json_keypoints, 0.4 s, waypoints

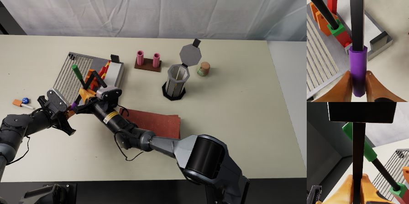R 326 192 217, 72 69 -7, 50 -59 -64, 10. L 288 253 141, 54 -36 -76, -71 -69 -17, 19. Camera 0 1 847, 41 -6 -91, -3 -100 5
{"right": {"points": [239.4, 109.7, 224.8, 318.8, 200.8, 226.3, 333.7, 183.3, 207.3]}, "left": {"points": [222.8, 296.5, 231.4, 274.2, 239.4, 137.2, 301.5, 266.0, 144.0]}}

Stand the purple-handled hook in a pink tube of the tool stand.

{"right": {"points": [239.3, 109.8, 224.3, 321.1, 198.1, 222.7, 331.1, 186.3, 210.0]}, "left": {"points": [222.0, 297.5, 233.4, 269.1, 236.1, 138.2, 305.1, 271.1, 147.1]}}
